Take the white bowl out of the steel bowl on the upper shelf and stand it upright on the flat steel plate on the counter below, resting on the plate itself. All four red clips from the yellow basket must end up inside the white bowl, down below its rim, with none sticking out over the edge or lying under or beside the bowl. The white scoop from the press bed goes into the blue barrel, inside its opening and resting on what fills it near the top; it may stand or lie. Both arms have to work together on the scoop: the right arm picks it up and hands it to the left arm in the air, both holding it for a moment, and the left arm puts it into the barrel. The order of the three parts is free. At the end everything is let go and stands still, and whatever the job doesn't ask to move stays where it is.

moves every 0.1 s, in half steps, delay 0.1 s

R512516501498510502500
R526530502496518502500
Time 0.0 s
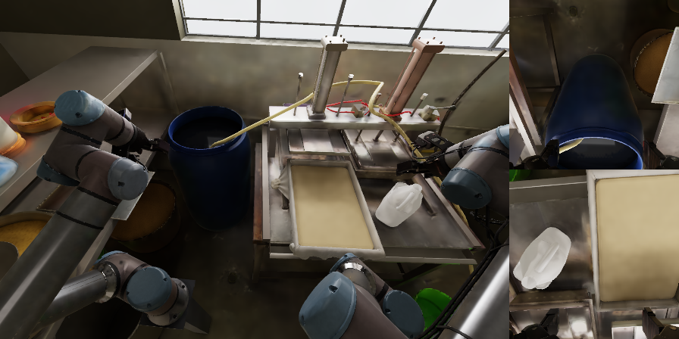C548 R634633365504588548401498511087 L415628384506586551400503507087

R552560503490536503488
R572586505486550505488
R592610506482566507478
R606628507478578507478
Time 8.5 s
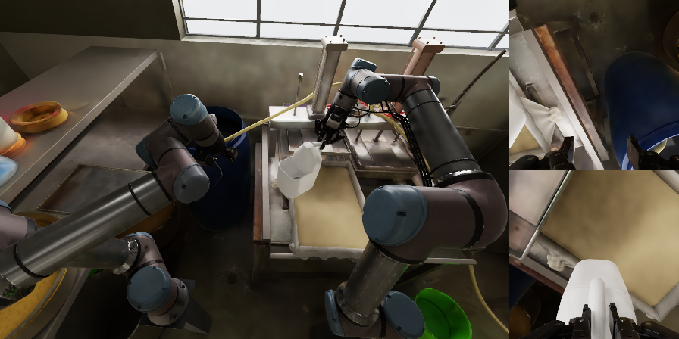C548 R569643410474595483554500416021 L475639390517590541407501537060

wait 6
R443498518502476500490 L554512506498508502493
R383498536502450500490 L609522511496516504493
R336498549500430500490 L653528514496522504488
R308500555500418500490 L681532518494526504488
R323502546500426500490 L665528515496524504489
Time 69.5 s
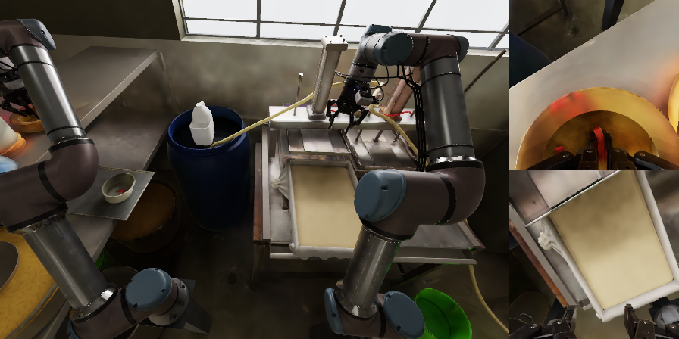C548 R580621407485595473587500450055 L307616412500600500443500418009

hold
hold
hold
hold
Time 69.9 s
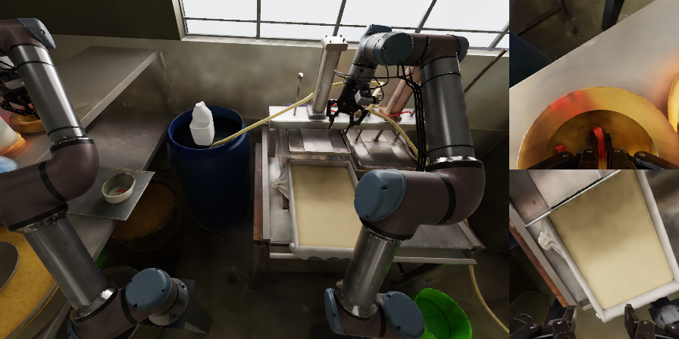C548 R580621407485595473587500450055 L307616412500600500443500418009

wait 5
L498480502506500506492
L494462504509500515492
L491438507517500523492
L491418509520502529492
L505414508520502533492
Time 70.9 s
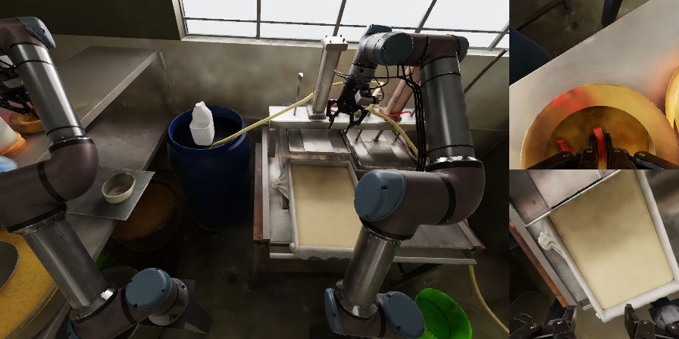C548 R580621407485595473587500450055 L306614412497600501443500418009

L520412507520502535492
L558428502516500531492
L590446496510500527492
L625466492507498520492
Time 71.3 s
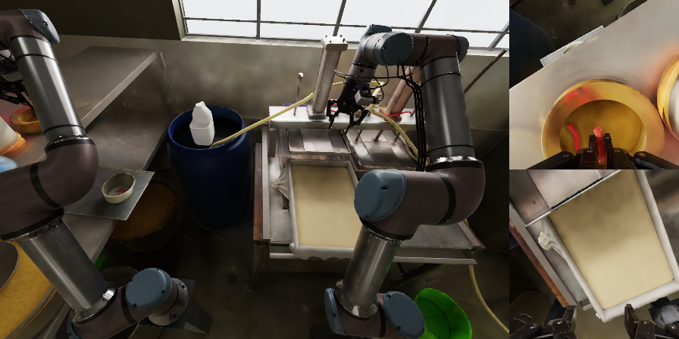C548 R580621407485595473587500450055 L309603413482598510442498418009

L647480488501498516492
L663488485499498514492
L671492483497498512492
L674502481497498512492
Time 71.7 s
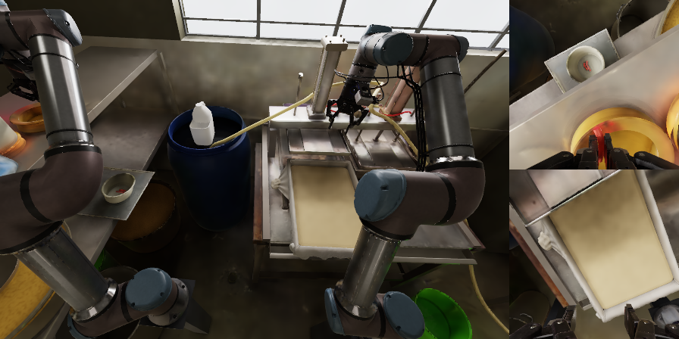C548 R580621407485595473587500450055 L325600412475596511443494418009

L674510481497498512492
L660544480497498512492
L646576482497500510492
L607620485499500508492
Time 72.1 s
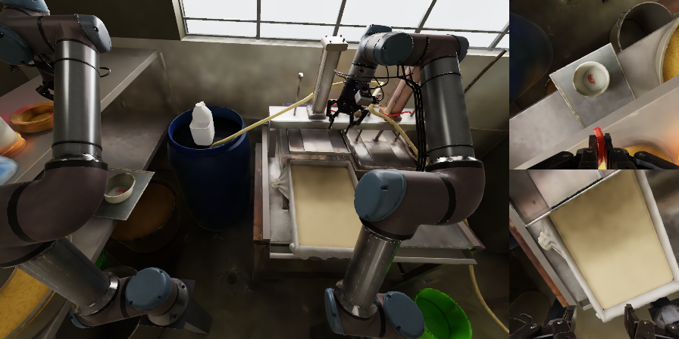C548 R580621407485595473587500450055 L346602411470595509444490417009

L573656489
L541680491
L518696493
L507704492
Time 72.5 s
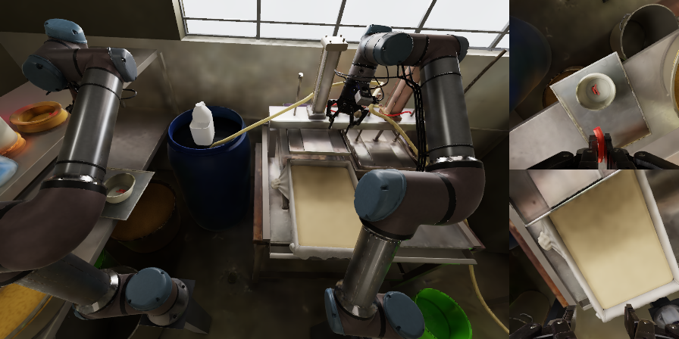C548 R580621407485595473587500450055 L356619409468594508445488418009

L498706494
L496708494
L492708493
L482706493
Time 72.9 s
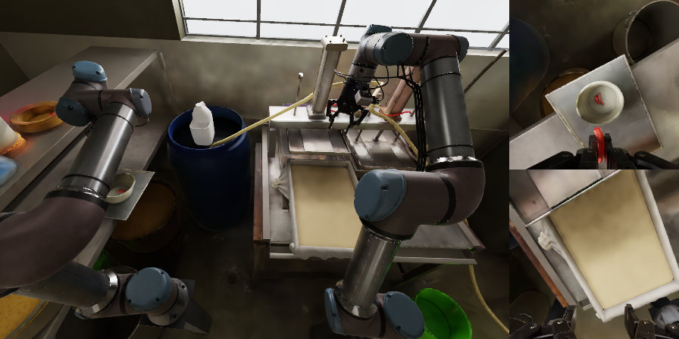C548 R580621407485595473587500450055 L356644409468594509445488418009

L470704492
L452696493
L438690494
L420678493
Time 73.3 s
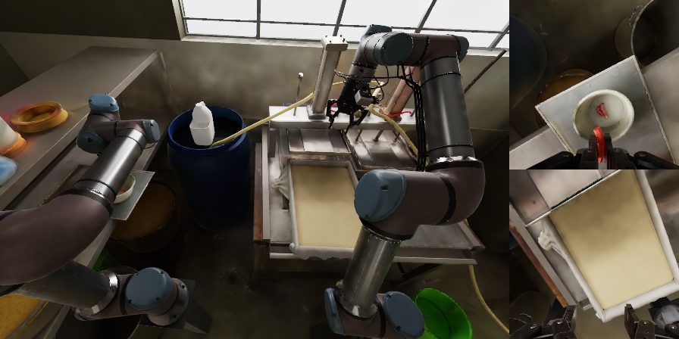C548 R580621407485595473587500450055 L353669409468594509445489418009

L406670494
L400662495
L396658495
L406654500
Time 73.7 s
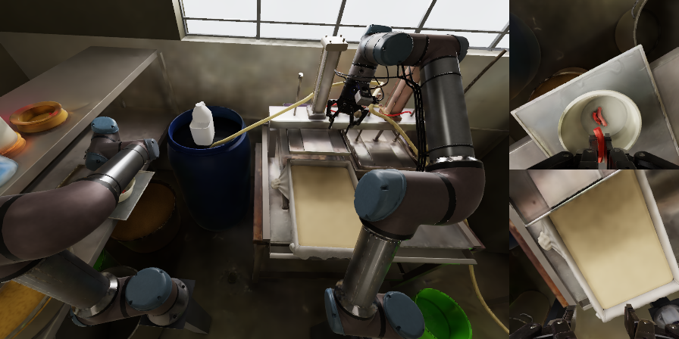C548 R580621407485595473587500450055 L342690408468594509445489418009

L416652502
L431642506
L443632506
L457610507
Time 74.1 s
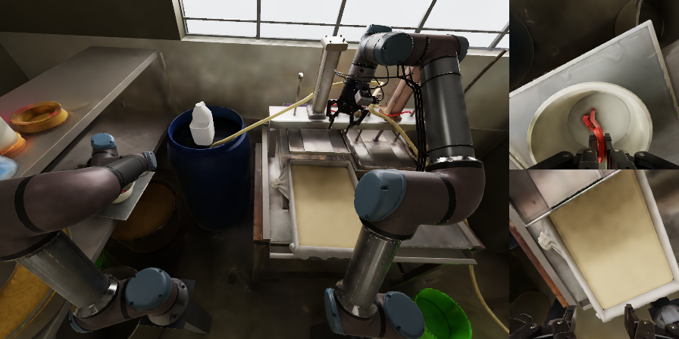C548 R580621407485595473587500450055 L332708409468594509445489418009

L466590506
L478562505500500500516
L486538503500500500516
L492520501500500500516
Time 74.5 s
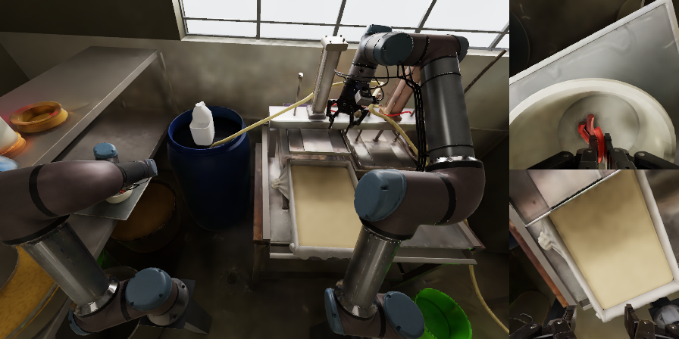C548 R580621407485595473587500450055 L328719409468594509445489418009

L496510500500500500516
L498504500500500500515
hold
hold
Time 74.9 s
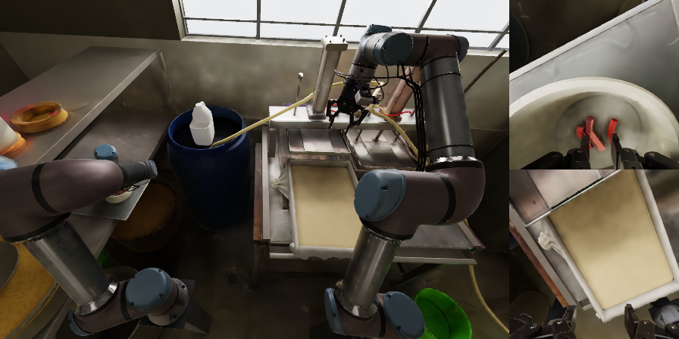C548 R580621407485595473587500450055 L327721409468594509445489418025

hold
hold
hold
L508476499
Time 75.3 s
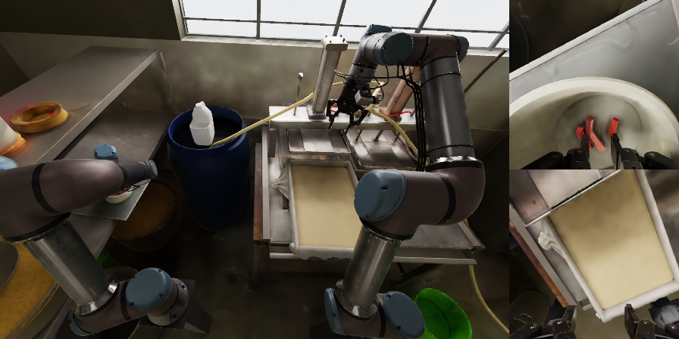C548 R580621407485595473587500450055 L327722409468594509445489418025

L516454495
L535408492
L549370491
L571340495502494500500
L588320498504488500500
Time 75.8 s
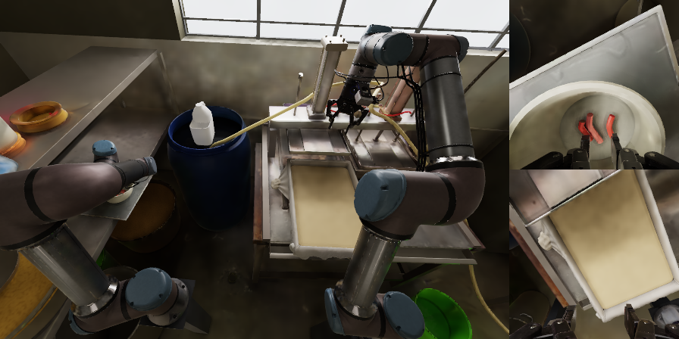C548 R580621407485595473587500450055 L330713408468594508445488418025

L606312503506482498500
L618308508508478499500
L616302510508476499491
L609296511510476499491
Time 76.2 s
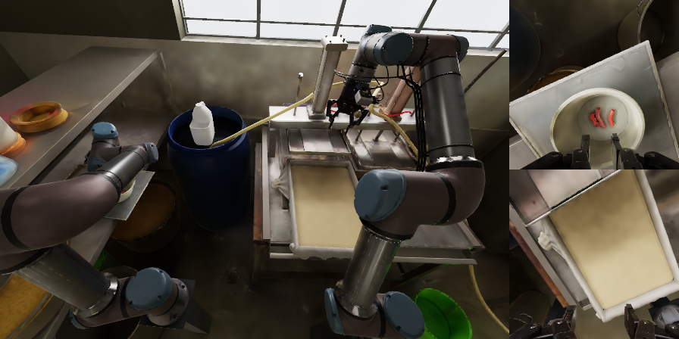C548 R580621407485595473587500450055 L342691409468594508450490414025

L588288510508478499491
L570280509508480499490
L550274507508482499495
L534270508506484498500
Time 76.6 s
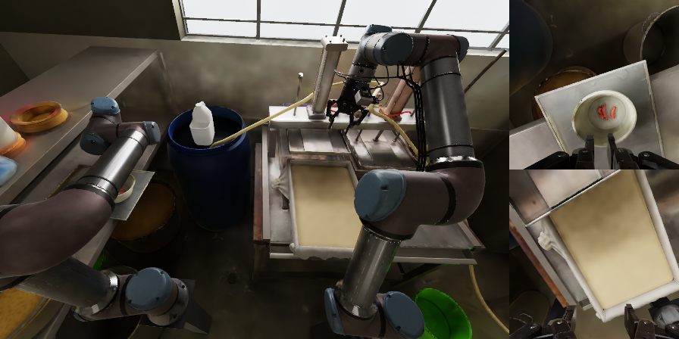C548 R580621407485595473587500450055 L353666410468594508458494409016

L522268507506484498500
L516268507506484498500
L512268507506486498500
L508270507506486498500
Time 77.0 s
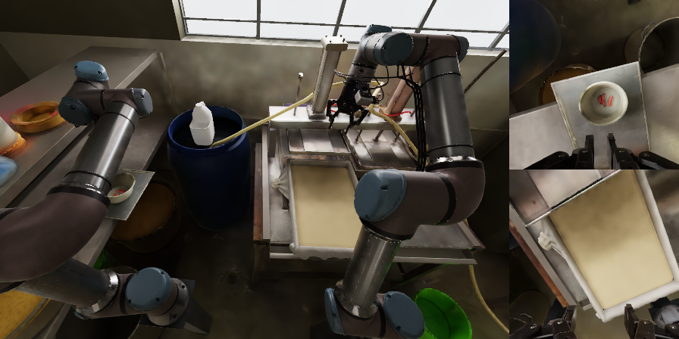C548 R580621407485595473587500450055 L356642411468594509464496407016

L477282509508488495500
L447294511511490489500
L393342513515496479500
L349386516520502473500
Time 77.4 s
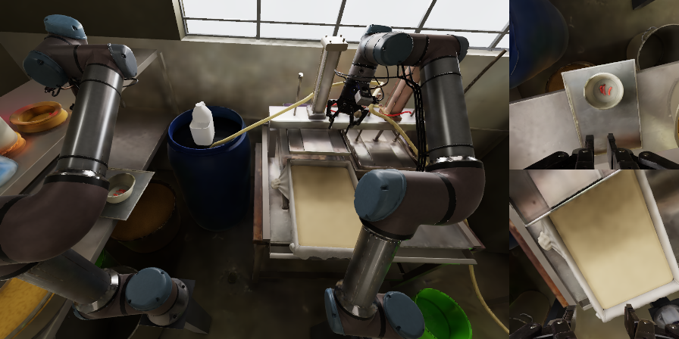C548 R580621407485595473587500450055 L354612413469595510470500405016

L314430518522506467500
L292462518524510466500
L290484518529512462500
L294498518531514460500
